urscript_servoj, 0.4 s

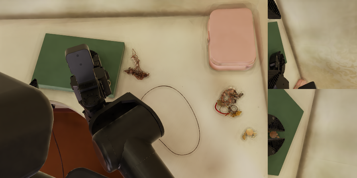R joints -8 -13 55 -110 -23 38 -23, 379 157 62, 66 55 -51, 64 -77 -1, 15. L joints 73 13 6 -147 10 -4 -1, 257 225 190, 94 -15 -30, -15 -99 2, 105. Camera 68 -185 870, 31 22 -93, 38 -92 -9
servoj([-0.1451, -0.2307, 0.9636, -1.9163, -0.3992, 0.6675, -0.4024]) # right
rq_move(219) # right
servoj([1.2759, 0.2220, 0.1119, -2.5695, 0.1714, -0.0622, -0.0138]) # left
rq_move(0) # left

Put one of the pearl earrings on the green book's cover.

servoj([-0.2706, -0.1619, 1.0287, -1.7496, -0.4011, 0.6246, -0.3135]) # right
rq_move(255) # right
